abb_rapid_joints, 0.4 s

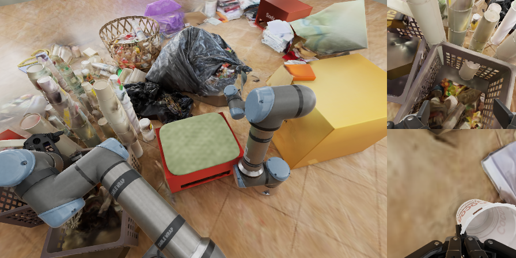R joints 66 -78 128 -149 -120 -20, 435 -471 65, -8 -51 -86, -11 -85 52, 3. L joints 109 -115 107 -109 -99 16, 369 495 411, 47 -1 -88, 1 -100 1, 88. Camera -97 249 1016, 51 -29 -81, -51 -86 -1
T_ROB_R: MoveAbsJ [65.5,-77.9,127.7,-148.6,-119.8,-19.6], vmax, fine, tool0;
T_ROB_R: g_MoveTo 3.0;
T_ROB_L: MoveAbsJ [108.6,-114.8,106.8,-109.0,-99.2,15.6], vmax, fine, tool0;
T_ROB_L: g_MoveTo 87.6;

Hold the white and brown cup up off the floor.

T_ROB_R: MoveAbsJ [70.0,-86.3,121.8,-131.9,-120.4,-14.5], vmax, fine, tool0;
T_ROB_R: g_MoveTo 0.0;
